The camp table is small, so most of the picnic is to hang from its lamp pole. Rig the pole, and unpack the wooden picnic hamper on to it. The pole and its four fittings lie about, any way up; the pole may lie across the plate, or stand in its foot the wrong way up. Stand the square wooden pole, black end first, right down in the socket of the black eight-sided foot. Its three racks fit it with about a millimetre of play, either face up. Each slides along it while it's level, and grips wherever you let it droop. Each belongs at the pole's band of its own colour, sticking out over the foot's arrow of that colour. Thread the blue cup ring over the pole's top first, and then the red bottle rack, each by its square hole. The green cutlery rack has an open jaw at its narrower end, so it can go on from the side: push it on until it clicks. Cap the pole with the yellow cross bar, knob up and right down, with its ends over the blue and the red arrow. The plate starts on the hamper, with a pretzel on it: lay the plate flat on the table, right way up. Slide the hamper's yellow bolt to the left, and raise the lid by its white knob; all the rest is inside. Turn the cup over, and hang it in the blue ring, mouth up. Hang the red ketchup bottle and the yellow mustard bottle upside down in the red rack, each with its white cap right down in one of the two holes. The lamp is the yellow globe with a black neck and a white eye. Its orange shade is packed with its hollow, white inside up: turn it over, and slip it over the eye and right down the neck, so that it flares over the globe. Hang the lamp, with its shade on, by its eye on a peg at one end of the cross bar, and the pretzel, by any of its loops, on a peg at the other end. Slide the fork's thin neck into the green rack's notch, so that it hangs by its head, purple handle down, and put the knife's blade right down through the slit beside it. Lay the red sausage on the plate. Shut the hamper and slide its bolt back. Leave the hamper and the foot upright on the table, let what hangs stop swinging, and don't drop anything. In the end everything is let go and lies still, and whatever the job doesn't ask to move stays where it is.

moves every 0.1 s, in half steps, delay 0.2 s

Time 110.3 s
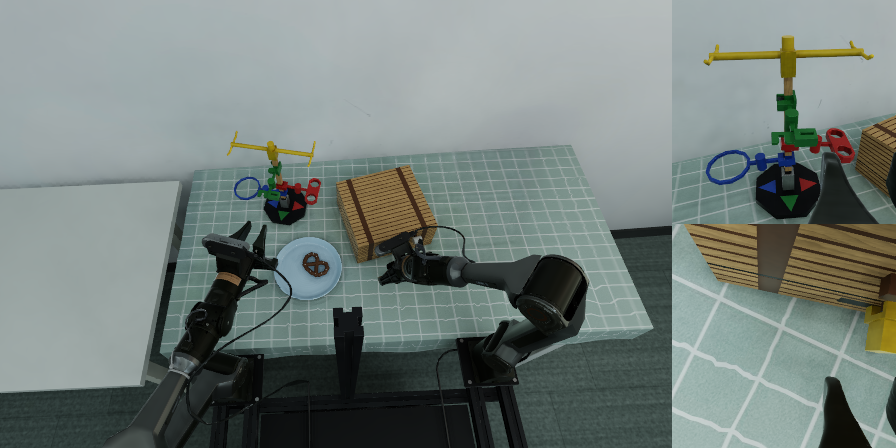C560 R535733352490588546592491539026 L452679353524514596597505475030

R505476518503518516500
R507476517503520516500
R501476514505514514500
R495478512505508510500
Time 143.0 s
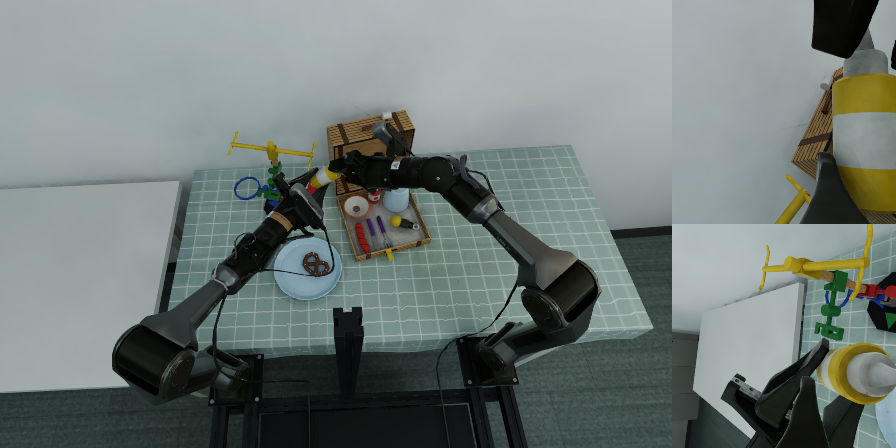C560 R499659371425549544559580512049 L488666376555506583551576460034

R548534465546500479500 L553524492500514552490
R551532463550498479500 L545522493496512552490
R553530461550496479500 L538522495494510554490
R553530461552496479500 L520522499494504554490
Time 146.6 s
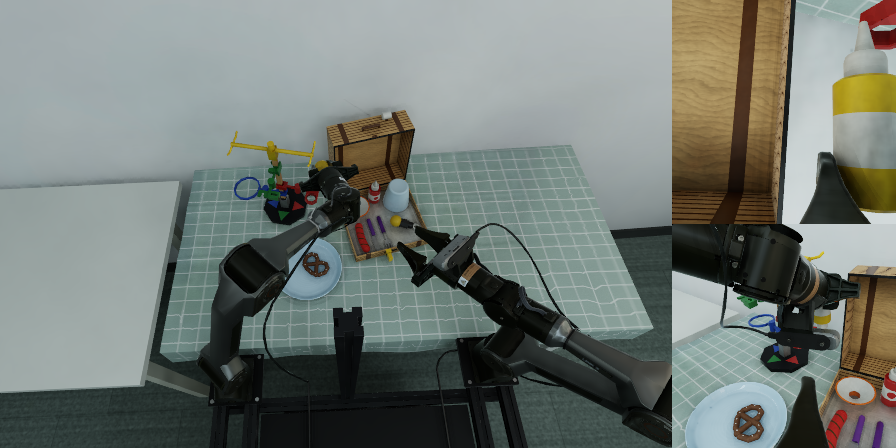C560 R532679345432513572573509568049 L485696406471548583406502466034

L477490510503496516490
L480488507505496510490
L480488505503494510490
L480490503503494508490
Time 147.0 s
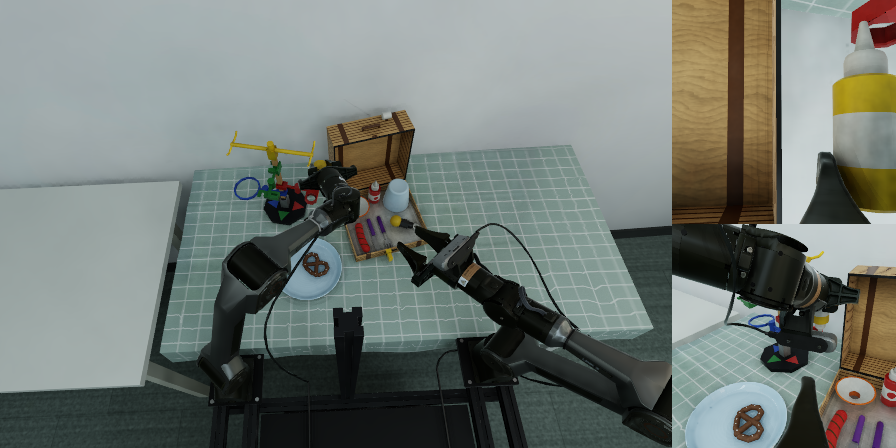C560 R532679345432513572573509568049 L484697407470546583405497468034

L480490503503494508490
L484492503504496506490
L488494501
L494498500
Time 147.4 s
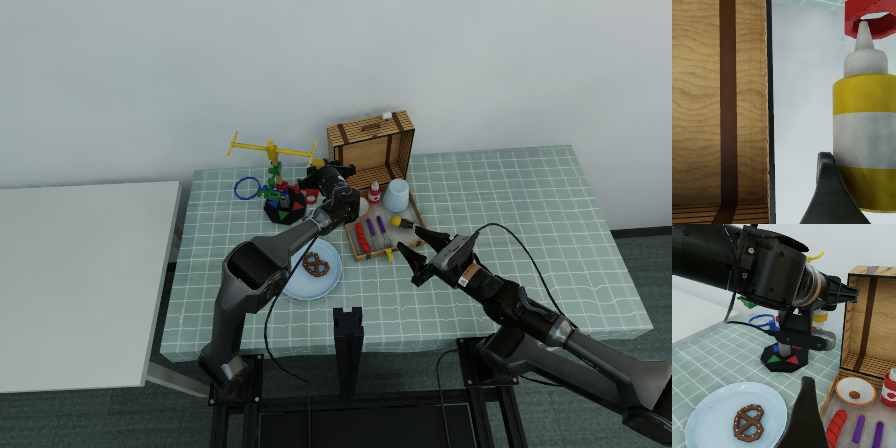C560 R532679345432513572573509568049 L482695408467544584406495466034

hold
hold
hold
hold
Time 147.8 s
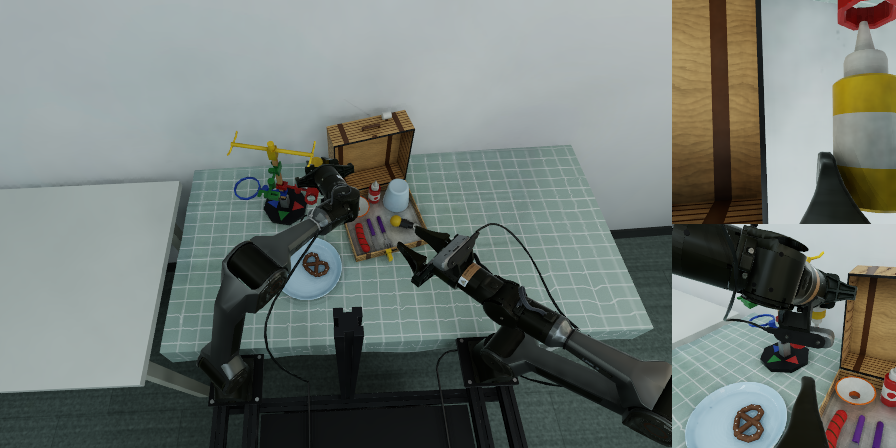C560 R532679345432513572573509568049 L482695408466543584406494465034

hold
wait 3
L500508500
L498514502
L498518502
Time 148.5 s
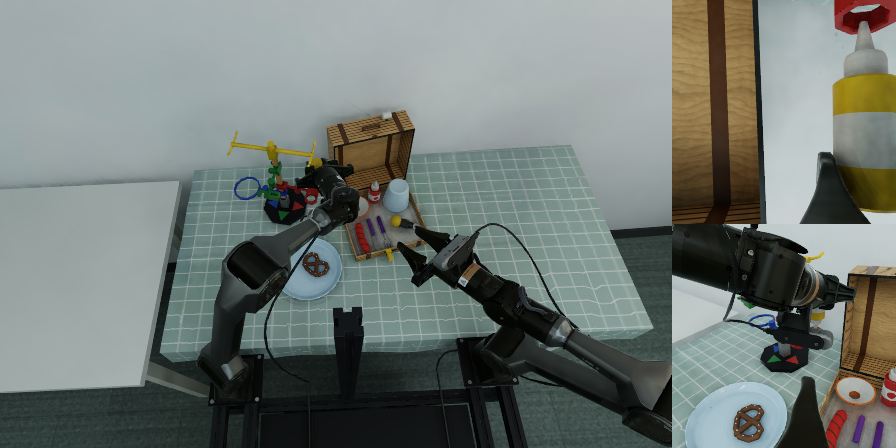C560 R532679345432513572573509568049 L481696408466543584406493465034

L500514502
L502516504
L502520504
L502524504498500500490
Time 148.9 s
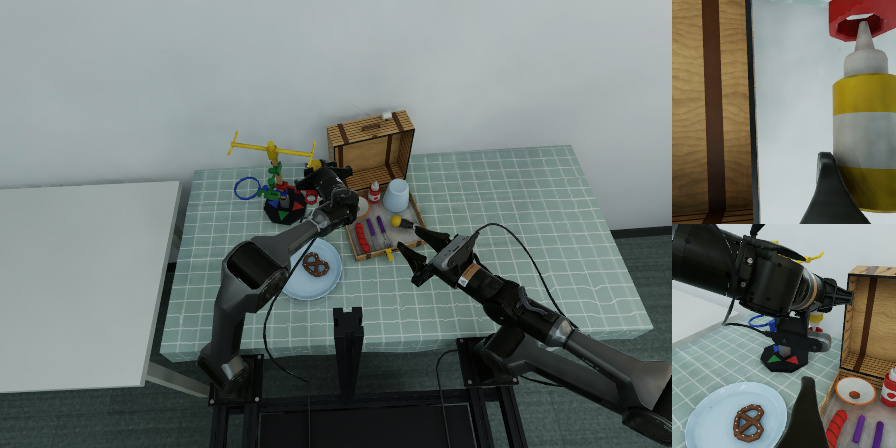C560 R532679345432513572573509568049 L481697408465543584407493465034

L502526504
L504520504
L504514504
L504510504
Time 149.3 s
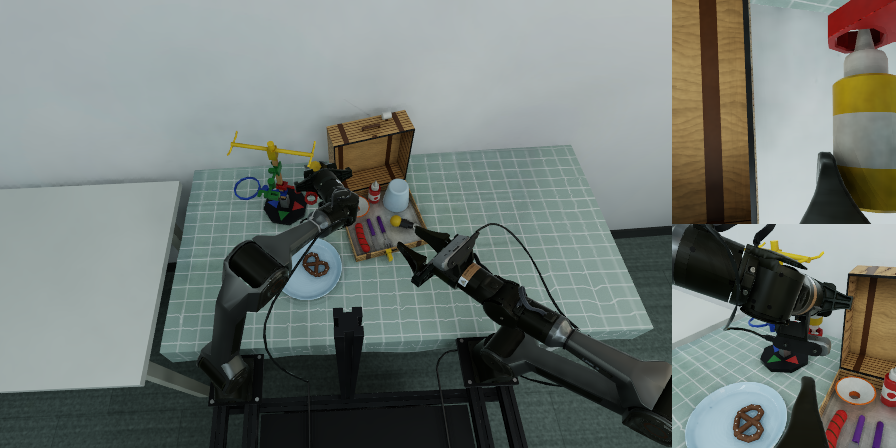C560 R532679345432513572573509568049 L480699408465543583407493464034

L504508502
L504508502
L504508502
L502508502
L502506502
hold
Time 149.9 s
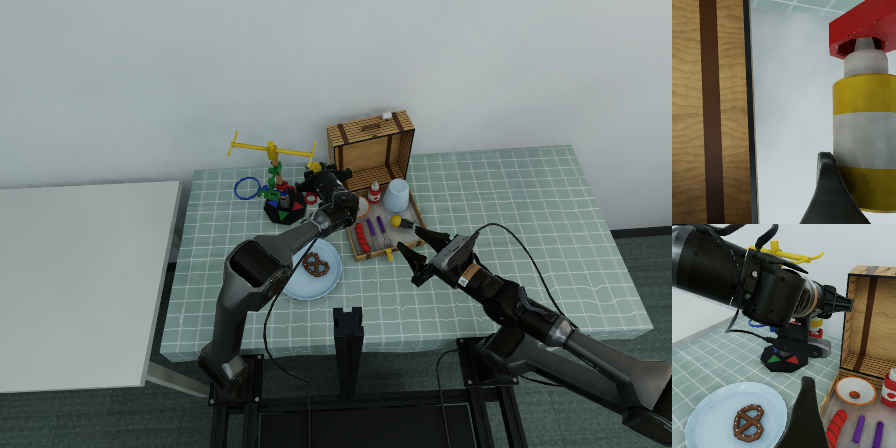C560 R532679345432513572573509568049 L480700408465543583407493464034

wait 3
L500504500
L500506502
L500510502
L500514502
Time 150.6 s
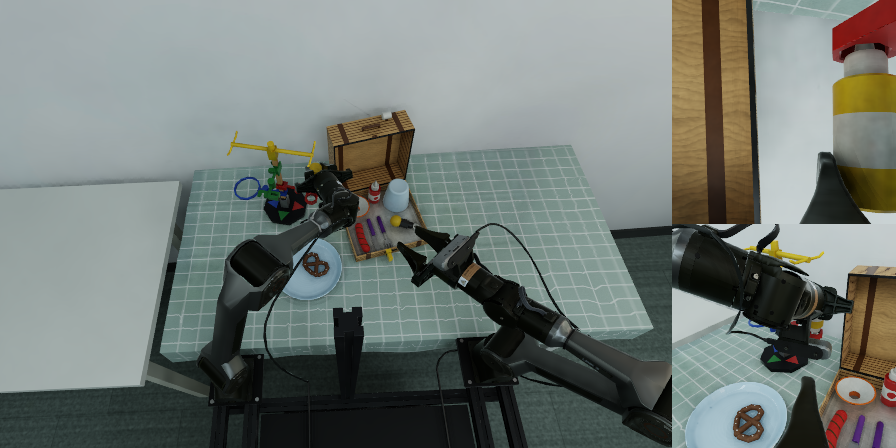C560 R532679345432513572573509568049 L481701408465543583407493465034

L500516502
L498516502
L500518502
L500512500
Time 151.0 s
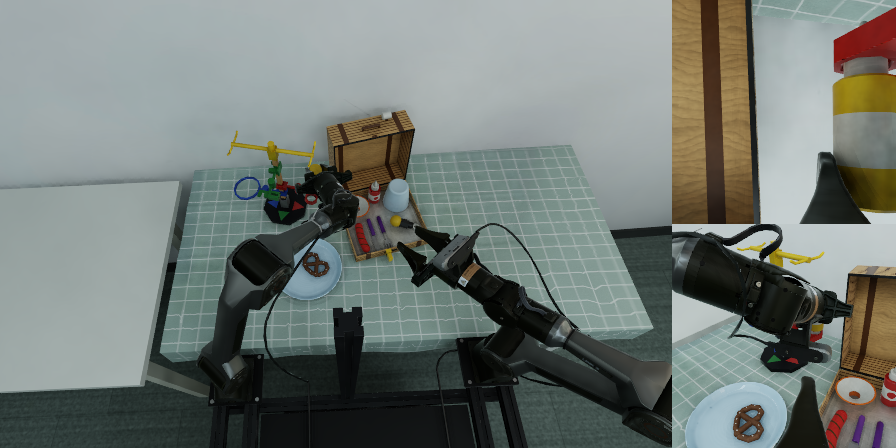C560 R532679345432513572573509568049 L480703408465543583407493465034

L500506500
hold
hold
hold
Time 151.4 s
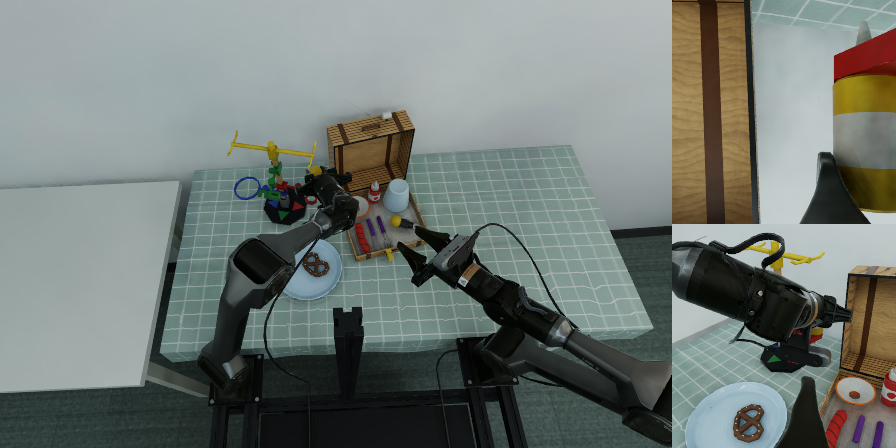C560 R532679345432513572573509568049 L480705409465543583407493465034

L500500500500500500515
L500500500500500500515
L500500500500500500513
hold
hold
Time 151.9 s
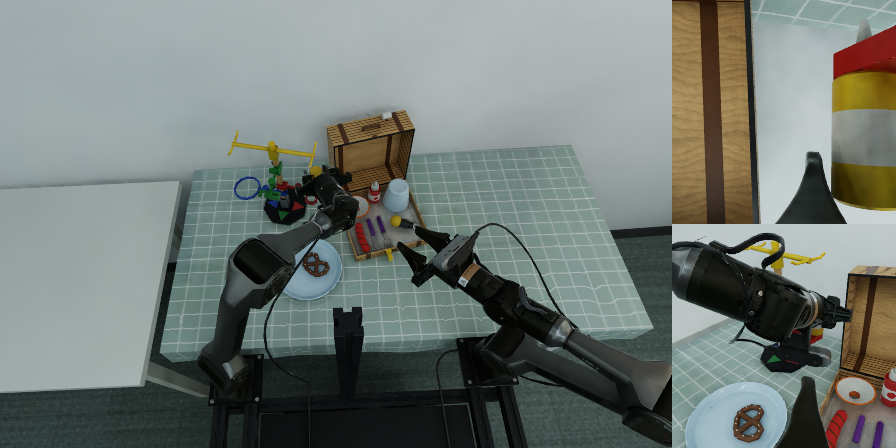C560 R532679345432513572573509568049 L480705409465543583407493465047

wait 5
R501516520496504496500 L510490477
R499532540494510494500 L521480455498502500500
R500550560491514491507 L517476449498500496500
R499558568489516489507 L515476449499498490500
R499560568487518489500 L505480456499496488500
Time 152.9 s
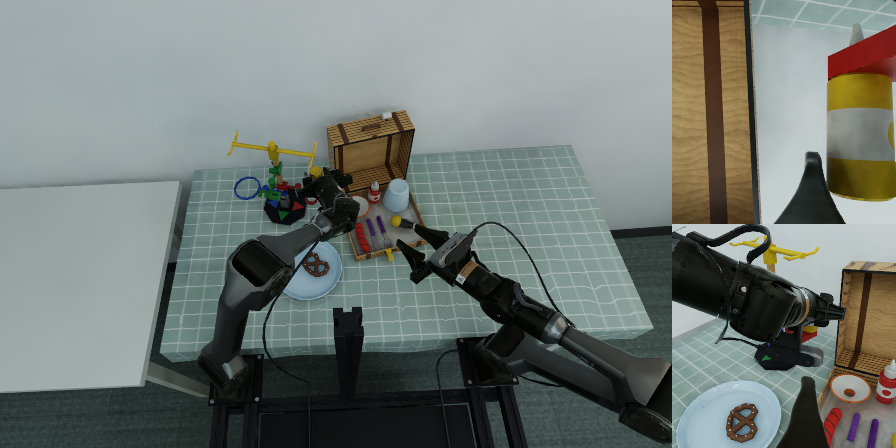C560 R532682350435516574576508565053 L482703405467544584406493466047

R501560568489518489508 L496486466497494484500
R503556574491518491508 L490492473495492480500
R505552577491518491505 L488494477496492476500
R507552577493518491508 L487496479496492472500
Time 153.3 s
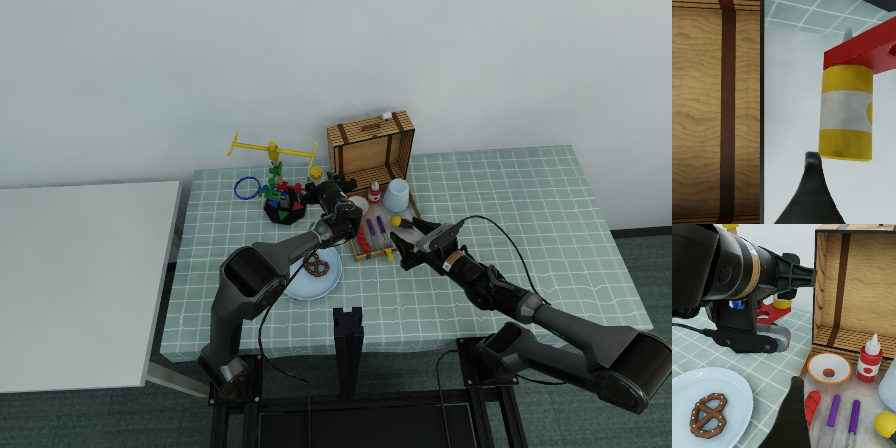C560 R532693360444526578582508556063 L483700399469547583406499465047

R509554575495516492508 L485496479496492468500
R511552577497516492500 L485496479496492466500
R515550577498516494507 L487496479496492464500
R517550575498518494506 L488496477497492462500
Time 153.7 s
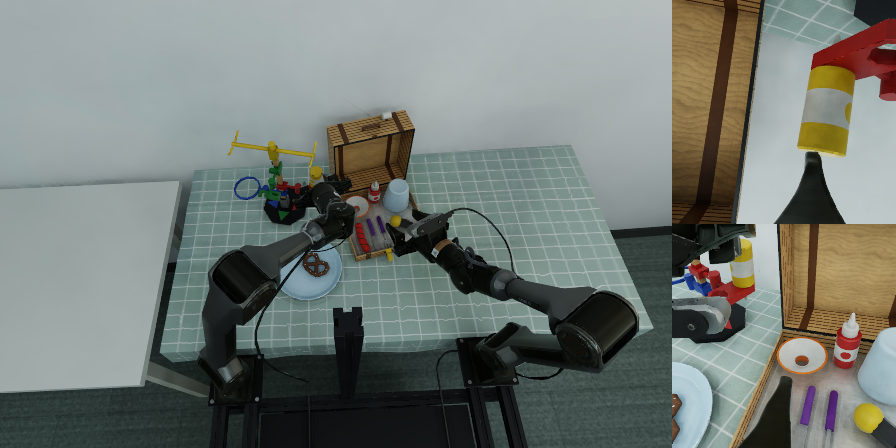C560 R534703372453533582587506548071 L481700396472553580409512461047

R521550576500518494500 L490496477497492462500
R523552576500518496500 L490496477496490464500
R525554574502518496500 L492496477496490464500
R525552572502516498500 L492496477496490464500
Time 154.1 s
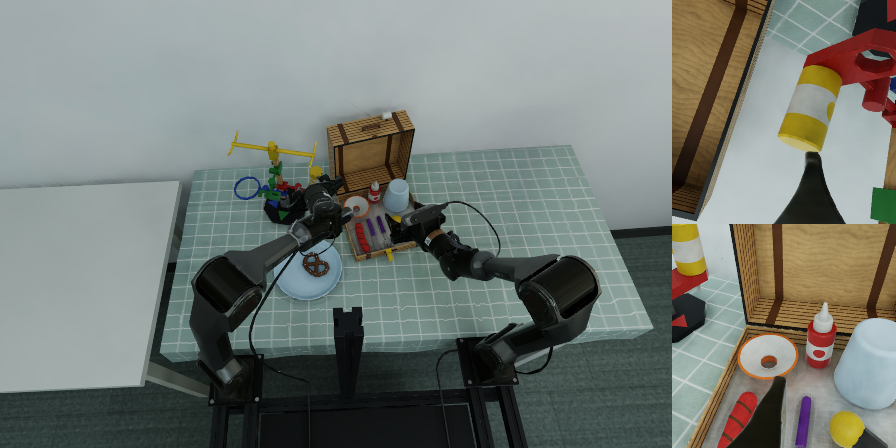C560 R536712383461535585592503540077 L478699393479558578415528456047

R527552572502516496500 L492494473497490458500
R529554570502516496500 L490492469497488452500
R521538548502512498500 L492490465498486448500
R512520527502506500500 L492490465498484448500
